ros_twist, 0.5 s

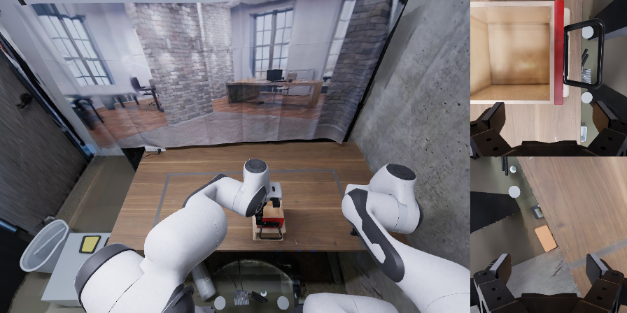R 294 -385 286, 0 0 -100, 90 -43 0, 73. L 372 -30 235, 1 -8 -100, -100 3 -2, 85. Camera -57 46 1089, 66 2 -75, -1 -100 -3

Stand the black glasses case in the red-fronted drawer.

right_twist: {linear: {x: 0.000, y: 0.000, z: 0.000}, angular: {x: 0.00, y: 0.00, z: 0.00}}
right_gripper: {position: 0.073}
left_twist: {linear: {x: -0.007, y: 0.145, z: -0.028}, angular: {x: -0.24, y: 0.02, z: 0.00}}
left_gripper: {position: 0.085}
